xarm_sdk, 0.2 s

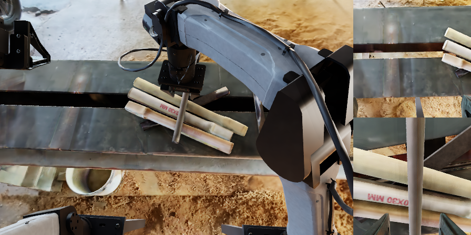R 345 15 100, 3 -1 -100, -15 -99 1, 48. L 277 297 304, 48 1 -88, 0 -100 -1, 98. Camera 49 3 554, 44 5 -90, 5 -100 -3
right.set_servo_cartesian([344.7, 14.7, 100.5, 179.4, -1.6, -8.3])
right.set_gripper_position(416)
left.set_servo_cartesian([277.4, 296.9, 303.8, -179.3, -28.5, -0.1])
left.set_gripper_position(850)

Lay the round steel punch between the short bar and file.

right.set_servo_cartesian([345.9, 14.1, 91.2, 179.8, -1.5, -8.4])
right.set_gripper_position(377)
left.set_servo_cartesian([277.4, 296.9, 304.0, -179.3, -28.5, -0.1])
